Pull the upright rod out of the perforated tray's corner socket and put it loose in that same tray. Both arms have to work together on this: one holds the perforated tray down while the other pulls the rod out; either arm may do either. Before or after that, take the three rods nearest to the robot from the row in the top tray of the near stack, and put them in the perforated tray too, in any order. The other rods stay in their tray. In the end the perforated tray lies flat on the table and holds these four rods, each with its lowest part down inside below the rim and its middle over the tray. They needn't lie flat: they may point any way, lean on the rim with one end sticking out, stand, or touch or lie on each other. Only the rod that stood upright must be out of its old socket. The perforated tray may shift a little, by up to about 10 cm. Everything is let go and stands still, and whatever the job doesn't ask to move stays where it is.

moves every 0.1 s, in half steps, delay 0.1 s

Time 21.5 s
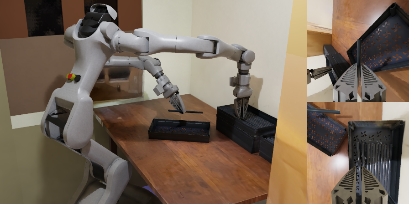C520 R623687697502600502590497543019e560587640 L544692726553575460448565555011e420610770 E500544

Re502482503 L471516502529530495491
Re502480503 L472518504530528496491
R506488508 L471518502530528496491
L471520502530528496491
R499504496 L473524501529528495491
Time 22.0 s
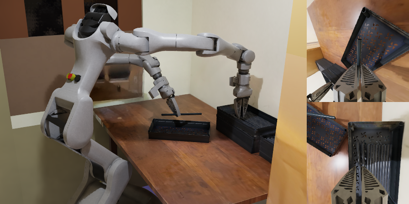C520 R623687698502600502590497543019e561585641 L537697725546583468467549581011e421607772 E500544

R499504496 L473528501529528495491
L476548501525522496491
Re502484506 L484564502519518498491
Re502482506 L486556501513512500491
R506490508 L493554501506504501491e502526486
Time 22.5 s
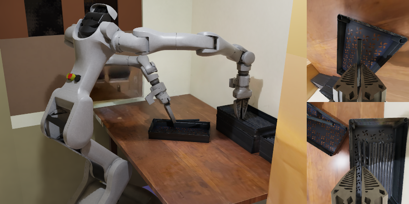C520 R622688697502600502590498543019e561584641 L532707725544587476487532594011e421607771 E500544

L497564502e502532483
R499502496 L496554501
R499502496 L498534501
L504516505502498499514
L502508506502500499513
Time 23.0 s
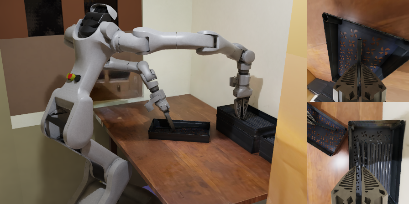C520 R622687697502600502590497543019e561583641 L531718725543587477488531594011e422612769 E500544

L501504507502500499511
L499504508
L502504509
L503504508
L501502504
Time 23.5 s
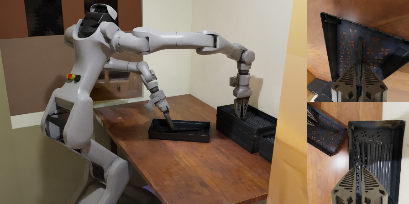C520 R623687697502600502590497543019e561582641 L531718725543587477488531594022e422612769 E500544

L500486503
L500468503497500500500
Re502488506 L493446508493500498500
Re502486506 L487434523493500498500
R505492509 L487442526494500499500
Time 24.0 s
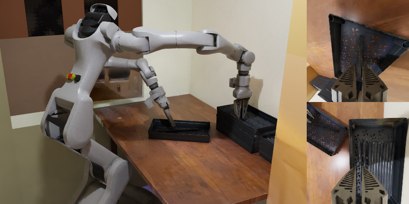C520 R622688697502600502590498543019e561582641 L531711726545586475488534593022e419610771 E500544

L484444531494500499500
R500504497 L482440535493502498500
R499504496 L482442535495502497500
R498504497 L482442535495500497500
L479438535492500496500
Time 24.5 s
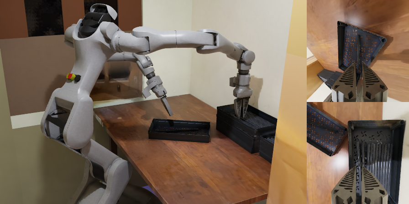C520 R623687697502600502590497543019e561581641 L527697735547583471489539592022e412602776 E500544

Re502486506 L480442533493502498500
Re502486506 L480444533493502498500
R506490508 L482440535493500498500
L482446535494500499500
R501502494 L488466520
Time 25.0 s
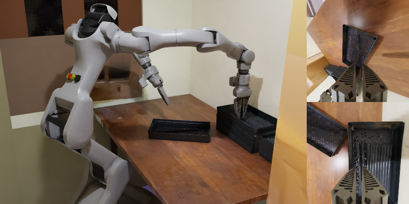C520 R623687698502600502590497543019e561579642 L524684742549580466490544589022e405595779 E500544

R499502496 L491472517496500498500
L490470516e486464508
L489472519e489460509
L499466518498500497500
Re501488507 L500472510
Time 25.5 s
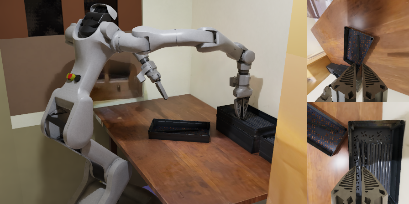C520 R623687697502600502590497543019e561579642 L521676747549579463491547588022e402588781 E500544

Re501488507 L496484514
R506492508 L494486512
L495488509e495474504
R498504494 L495486507497500500500e495472504
R499504496 L503478510
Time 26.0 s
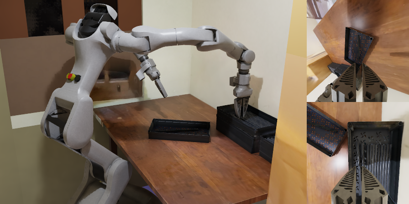C520 R623687698502600502590497543019e561578642 L519674749549579462491547588022e401585782 E500544

L502482506
L500490503
L497494500
L499496498
L498496497
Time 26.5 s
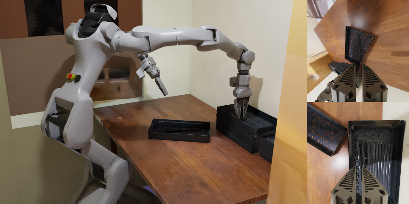C520 R623687697502600502590497543019e561577642 L520671750550578462491548587022e401583782 E500544

L499496496
L499496496
hold
hold
hold
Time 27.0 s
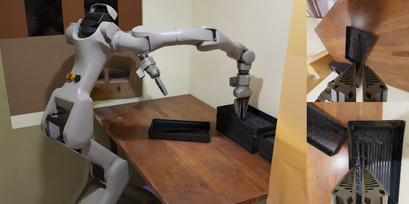C520 R623687697502600502590497543019e561577642 L520671750550578462491548587022e401583782 E500544

hold
R502510493500496500500
R506522485502494499500
R509532475500492497500
R506532472500492497500
R502524480499494498500
R499518488
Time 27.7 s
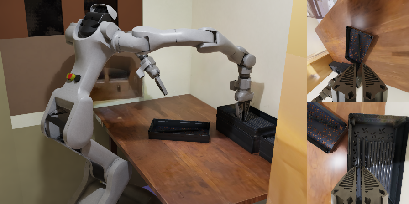C520 R625691695504600504588495547019e561579639 L520671750550578462491548587022e401583782 E500544

R496516495
R497514500
R495512504
R492510506
R492510509
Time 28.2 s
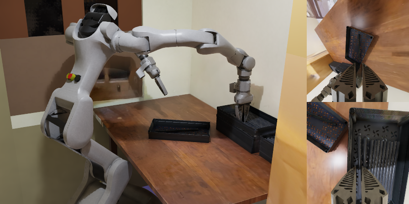C520 R624695694504600503587495549019e561580640 L520671750550578462491548587022e401583782 E500544

R492508506
R492508506
R492508506
R494506505
R495504504
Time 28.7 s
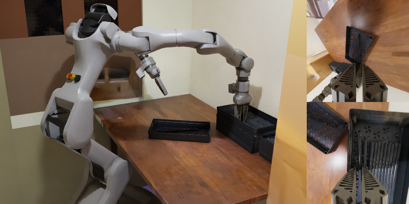C520 R623696696504600503587495549019e561581640 L520671750550578462491548587022e401583782 E500544

R495504504
R495504504500500500481
R497502502500500500481
R496502501501500502491
R497502500501500502491
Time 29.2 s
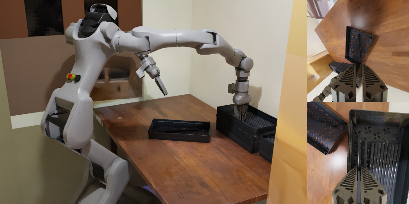C520 R623696696504600503587495549010e561581641 L520671750550578462491548587022e401583782 E500544

R497502500500500500491
hold
hold
hold
hold
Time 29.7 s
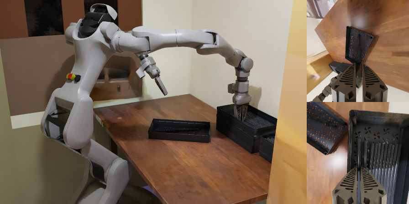C520 R623696696504600503587494549010e561580640 L520671750550578462491548587022e401583782 E500544

R498486501
R498472501
R501442502500502500491
R503420500500504500491
R500422503501520502491
R495436504502534503491
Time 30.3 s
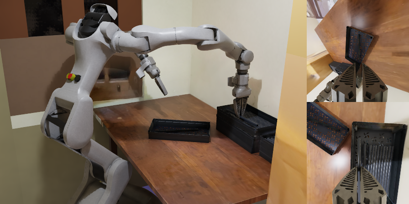C520 R621687697503600503588496548010e561576639 L520671750550578462491548587022e401583782 E500544

R475460510502538503491
R458478515502538503491
R448490515502536503491
R444494513502536503491
R441496513502538503491
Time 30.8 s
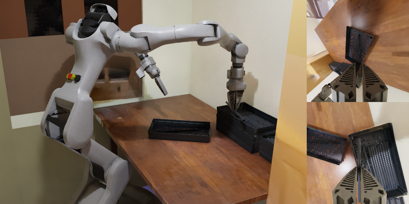C520 R611678700501600505599498514010e562572638 L520671750550578462491548587022e401583782 E500544

R440498511501538504491
R438506505499538506491
R440510504499538506491
R440516499499536506491
R441520496498536507491
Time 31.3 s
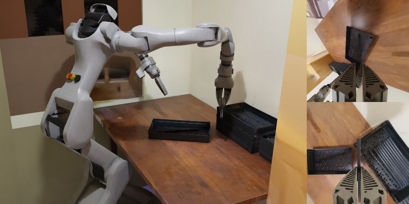C520 R595676707500600509598502479010e562574639 L520671750550578462491548587022e401583782 E500544

R442524495498538507491
R448518505500540503491
R446520509501542504491e499490470
R443522509501546504491e497488464
R452512523504546502491
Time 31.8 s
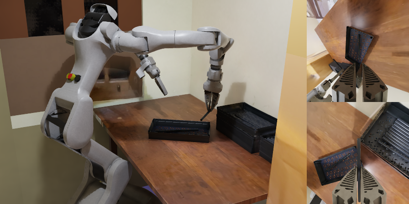C520 R581682708496600508589507454010e561578636 L520671750550578462491548587022e401583782 E500544

R459516522503542500491
R458524518504538502491
R454528516502538503491
R451534513501538504491
R452540510501538504491
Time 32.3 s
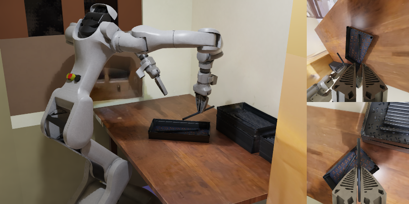C520 R566687714498599513563511423010e560578628 L520671750550578462491548587022e401583782 E500544

R451542508504538505491e496502485
R451544508504538505491e498500491
R459528525504538502491
R455534520502538503491
R455554507501532504491
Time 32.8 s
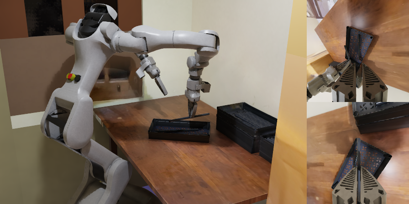C520 R554697718499599516532516407010e559580625 L520671750550578462491548587022e401583782 E500544

R461566503501526504491
R467562500500520503491
R480556498498510501491
R492548496
R498542494e495530504
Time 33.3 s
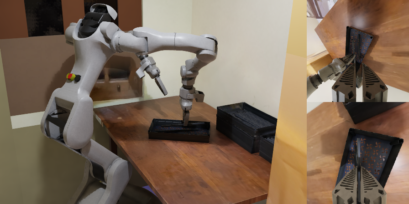C520 R547710721499598517515517403010e560586629 L520671750550578462491548587022e401583782 E500544

R499534496e494532499
R498532491
R501526492
R503518500500502500491
R503514500
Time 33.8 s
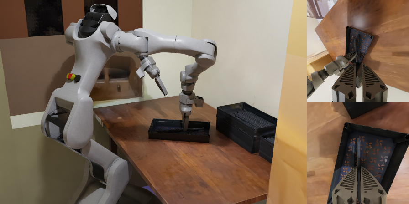C520 R546717720499599517515516402010e559590630 L520671750550578462491548587022e401583782 E500544

R501512502
R501512502e496518495
R501508502e495518494
R500514490
R502512496
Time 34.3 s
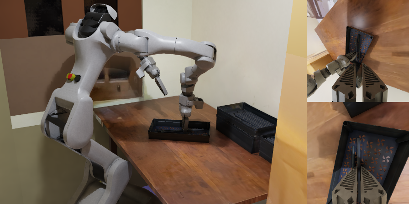C520 R546719720499599517514517402010e558593630 L520671750550578462491548587022e401583782 E500544

R503506500500500500514
R502502503502500499511
R502500503502500499509
hold
hold
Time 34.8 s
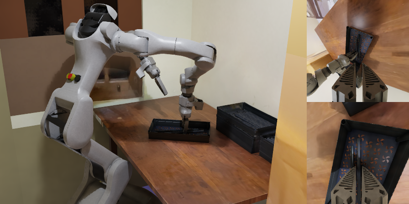C520 R546721720499599517514516402019e558593630 L520671750550578462491548587022e401583782 E500544

hold
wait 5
R500486500500494500500
R500474500499486498500
R503448500498474497500
R503430500496466495500
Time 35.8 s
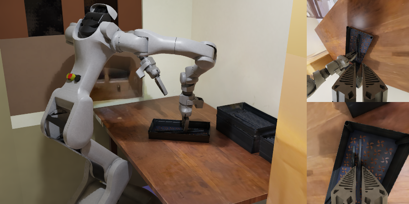C520 R546717720499599516521516403019e558592630 L520671750550578462491548587022e401583782 E500544

R514426499498464494500
R522430495498462494500
R538436490498462494500
R550442489498462494500
R560446486498462494500
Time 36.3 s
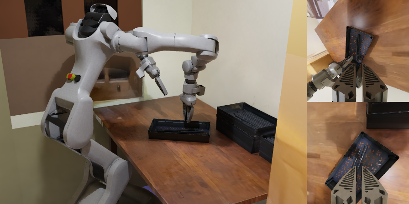C520 R549702718498599513549513414019e560585629 L520671750550578462491548587022e401583782 E500544

R566448486498462494500
R566448486498464494500
R564448485498462494500
R564452485498462494500e505466522
R563454483498462494500e504470525
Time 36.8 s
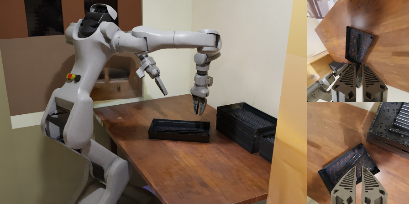C520 R567689713499599511578507438019e561579631 L520671750550578462491548587022e401583782 E500544

R564454485497462492500
R562460482496464495500
R536478487496480498500
R534488481496480498500
R552482479496468495500
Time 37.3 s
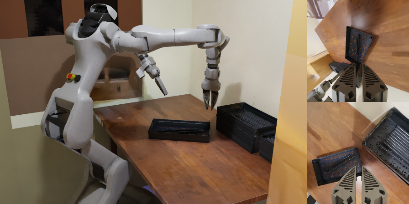C520 R581681710501600509592503461019e561575636 L520671750550578462491548587022e401583782 E500544

R531490481494480499500e501478507
R532494480496478501500e501470504
R566474494501468494500
R542478498500478497500
R540486496499476496500
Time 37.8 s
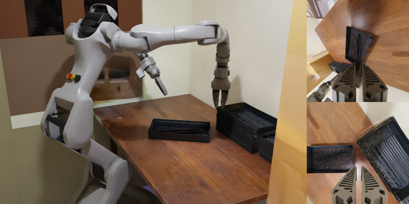C520 R593678704502600506599499484019e562571637 L520671750550578462491548587022e401583782 E500544

R561492487498468494500
R542490495500478497500
R546488497502478496500
R563494486499470496500
R546494494499480496500
